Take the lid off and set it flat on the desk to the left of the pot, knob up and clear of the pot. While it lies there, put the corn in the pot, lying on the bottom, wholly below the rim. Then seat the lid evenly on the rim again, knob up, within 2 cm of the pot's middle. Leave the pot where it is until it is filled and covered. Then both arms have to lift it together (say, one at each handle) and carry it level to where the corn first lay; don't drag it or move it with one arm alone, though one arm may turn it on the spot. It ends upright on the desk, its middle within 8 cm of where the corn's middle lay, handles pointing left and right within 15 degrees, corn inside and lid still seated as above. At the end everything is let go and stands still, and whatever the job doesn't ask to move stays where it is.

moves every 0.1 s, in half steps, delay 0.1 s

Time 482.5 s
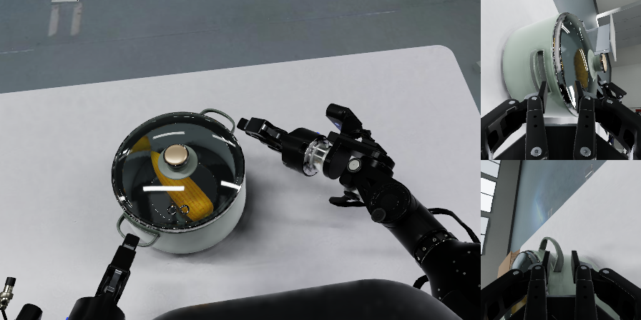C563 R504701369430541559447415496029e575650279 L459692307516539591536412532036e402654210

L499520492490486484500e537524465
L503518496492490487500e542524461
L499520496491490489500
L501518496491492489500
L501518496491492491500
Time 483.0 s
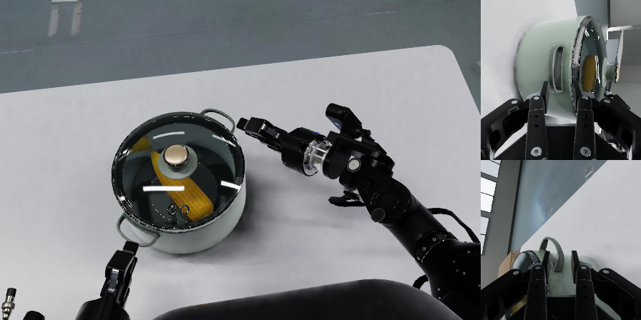C563 R504701369430541559447415496029e575650279 L458697306512545588521412542033e410659203

L500518498493492491500e543518470
L502514498495494493500e547518464
L499510496495494495500
hold
hold
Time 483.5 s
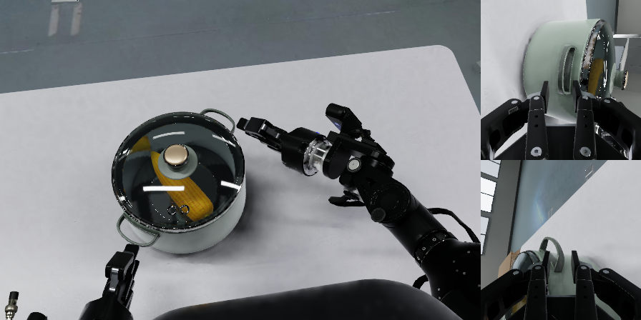C563 R504701369430541559447415496029e574650279 L458700305510549587514413547033e416662200

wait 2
R483508506500500500495 L504508513500500500492
R470514510500500500495 L507514525500500500492
R465512505 L505512525500502500495
R471508502 L503508521e522514505
R477508503 L501506518e526514502
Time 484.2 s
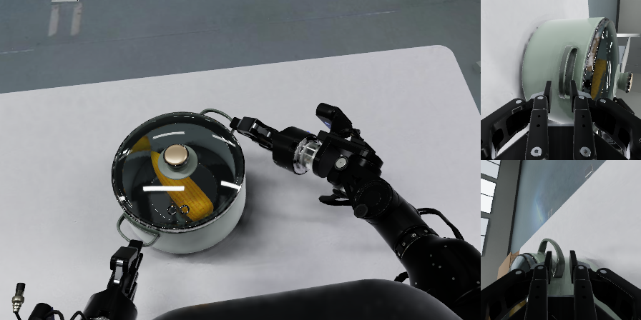C563 R500703370430541559447415497024e568650280 L459702309511549587514413547026e418664202

R486504502502500500475 L501506510500498498475
R490500499502500500475 L500504502500498500475
R496498499500498500487 L500500500500500500487
R496498497500498500487 L502500500500500500491
R496498497502498500487 L502500500500500500491
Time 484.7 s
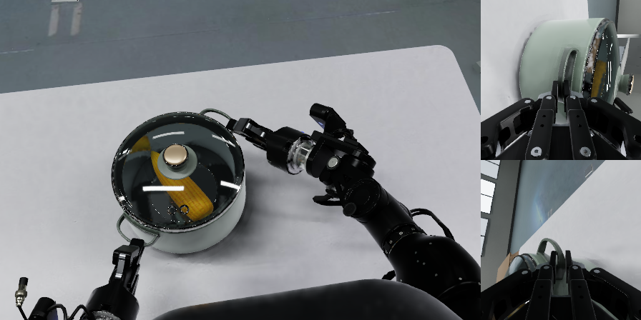C563 R498704371431541559447415497014e564650281 L459703311510549587514413547010e421666202

R496498497 L500500500500500500491
R496492499 L500494500
R496486499 L500488500
R496476499 L500476502
R498464502 L501466504
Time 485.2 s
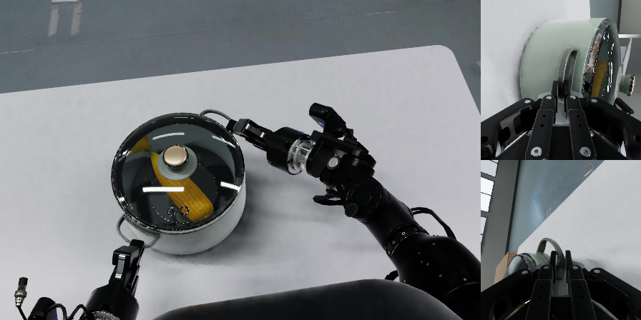C563 R498704370431543558446416497014e565650281 L459703310510551586513414549010e421666202

R497466506 L501468508506500501491
R497474508 L499476510508500501491
R495482505 L499482510506500501491
R495484505 L499482510
R495484505 L499482510
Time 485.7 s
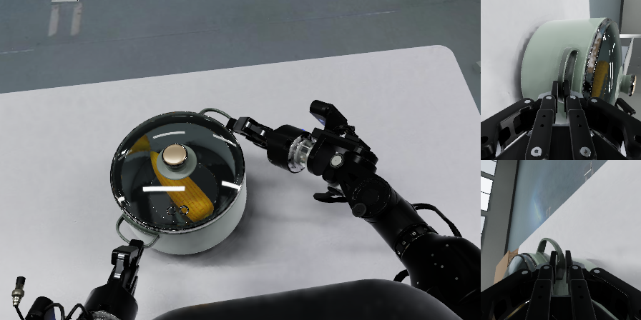C563 R498702370431543558446416497014e568649281 L459701310510551585513414550010e420665202

R497484506 L499484508
R497490504 L501486506
R498494502 L501490506
L501494504
L502496502
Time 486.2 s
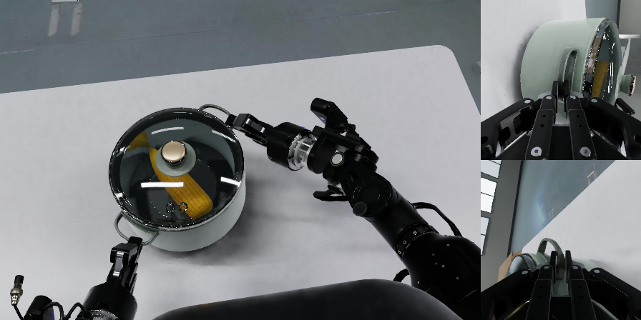C563 R498700371430541559447415496014e569649281 L459699310510550586514414548010e420665203

L502496502
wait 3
R508492499500502500490 L505490505500504500491
R518484500500506500490 L511482510500506500491
R538476501498510500490 L522472517500510500491
R554470501498512500490 L529466522500514500491
R564472503500512500490 L537470527500516500491
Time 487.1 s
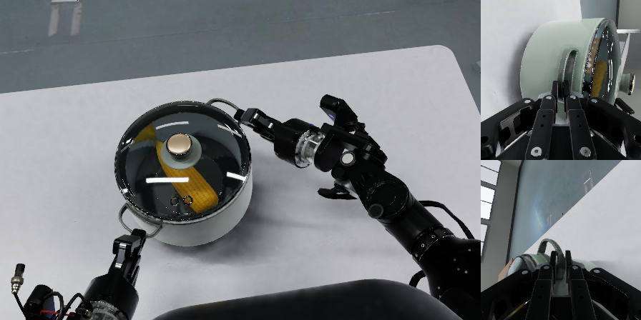C563 R503695372434541563447415499014e575649279 L462695313514549586516413547010e419666207

R570480504500514500490 L540478530500516500491
R558490502498512500490 L535486523500512500491
R558498502498510500490 L537494525500512500491e489500551
R568504503498512500490 L544502530498514500491e488498561
R558504502498510500490 L537502527498512500491
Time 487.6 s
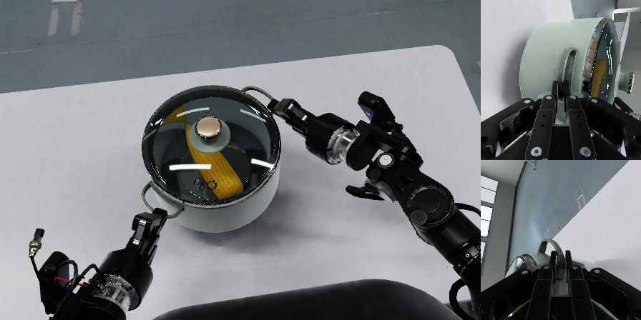C563 R519691374441541570447415505014e587648275 L471690320524549584521413544010e418668218

R556502504500510500490 L537502527500512500491
R564504505500512498490 L542504530498514500491
R556504502500510500490 L537504525498512500491e492490557
R556502502500510500490 L539502528500512500491e489484563
R564502503498512500490 L544502534500514502491
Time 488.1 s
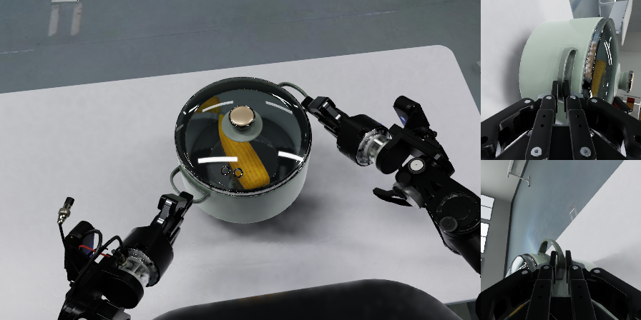C563 R535691375449541576448415511014e594648271 L481690327534549581525413542010e418667231

R552500503500510500490 L536502529500510502491
R554502503500510500490 L539504528500510502491
R562504503500512500490 L546506533498514502491e501478565
R552500503500510500490 L539502528498512500491e493472562
R550498503500510500490 L536498531502512502491
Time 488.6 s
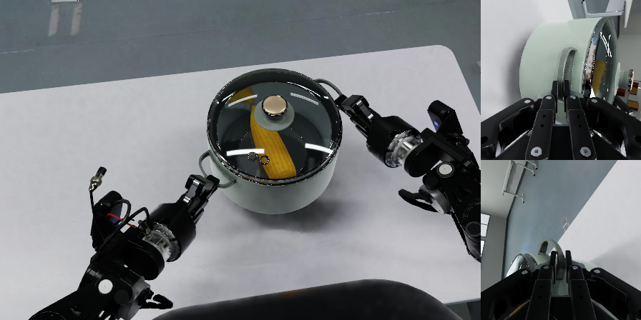C563 R551691377458541581449416517014e599647267 L492690335542549576530413539010e420664244

R560498504500512500490 L543502536500512500491
R550500503500510500490 L539502528498510500491e511478550
R552502503500510502490 L540502530498510500491e511470554
R562500505500512502490 L545500539500514502491
R550498503500510500490 L538500530500510500491
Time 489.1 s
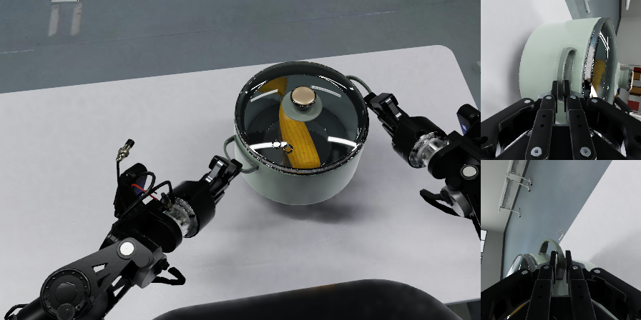C563 R565691378467541585452415522014e602646265 L502690343550549572534413536010e423659257

R550500503500510500490 L540502530500510500491
R562502505500512500490 L549504537498514500491e531468551
R550498503500510500490 L541500528498510500491e524466548
R550500505500510500490 L542502530500510502491
R562506507500512500490 L551508537500514500491
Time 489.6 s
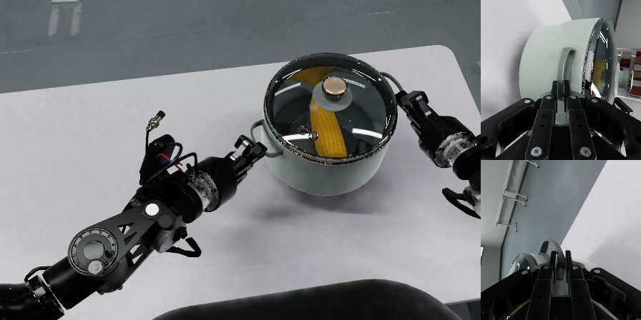C563 R579691379476541588454415527014e604645263 L513690351557549566538413532010e430653267

R548506503500510500490 L543506528498510500491
R532518502 L530520516498506500491
R524532503500502500490 L522534513e532486517
R520536503500504500490 L521538511e530486514
R512522504 L513522510500502500491
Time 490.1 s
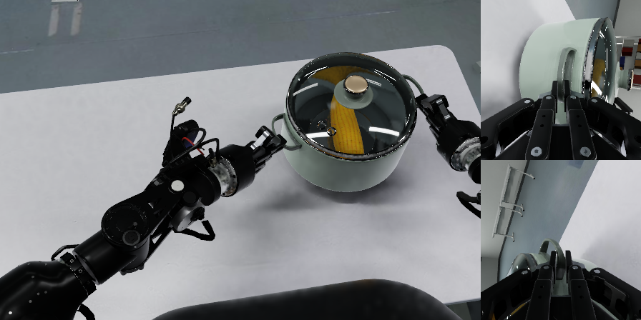C563 R589696380481541589456415530014e603646264 L522695357561549562540413529010e440650272

R506518503 L507520505
R502518502 L504522501
R500520502 L504522499
R500516502 L504520499
R500514500 L502518498
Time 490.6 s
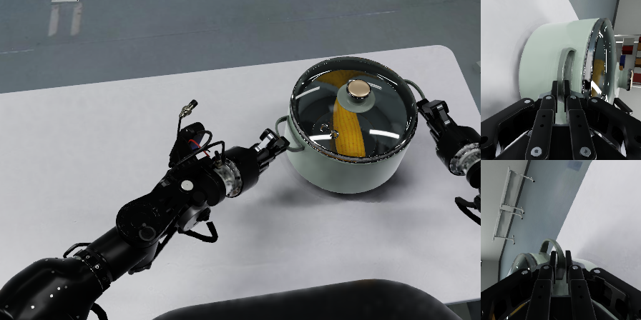C563 R591701381482541590457415530014e599648266 L523700358562548562540413528010e444649273

R500512502 L502514500
R497512504 L500514500
R496514499 L498516500
R496512497 L498512500e506480513
R494508497 L495508503
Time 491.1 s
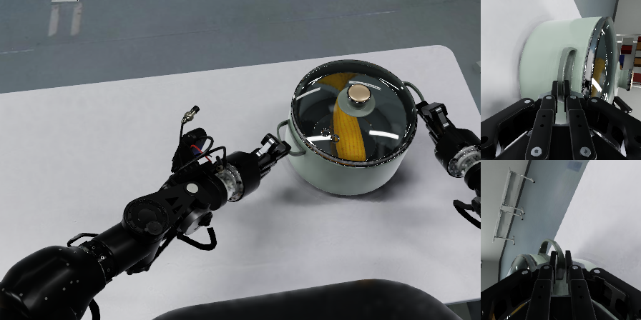C563 R592703381483540590457415530014e597649267 L524703357563548562539412528010e445645276

R494506497 L495506503
R494506497 L495506503
R494506497 L496506501
R494506497 L496506501e499508496
R494506497 L496504501e499510494
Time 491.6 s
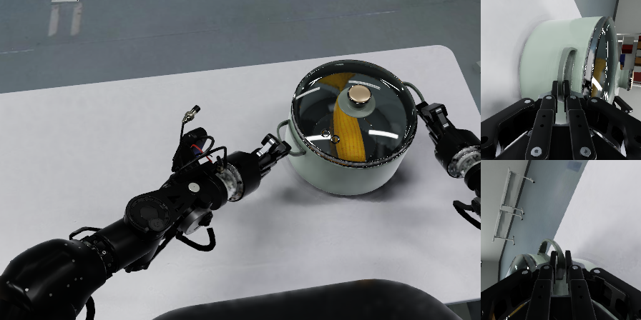C563 R592703381483540590457415530014e597649267 L524703357563548562540412527010e446643277

R494506497 L496504501e499510494
R494506497 L496506501
R494504497 L498506502
R496504497 L498504502
R496504497 L498504502
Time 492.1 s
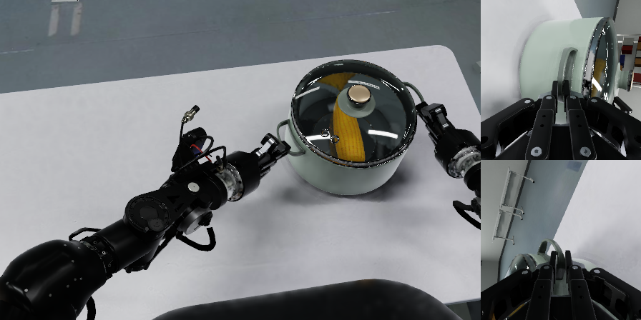C563 R592703381483540590457415530014e597649267 L524703358562548562540412528010e446643277

R496504497 L498504502
R494504497 L498504502
R494504497 L498504502
R498502500 L498502502498498502521
R500500500 L498502502498498502521
L496504499498498502517
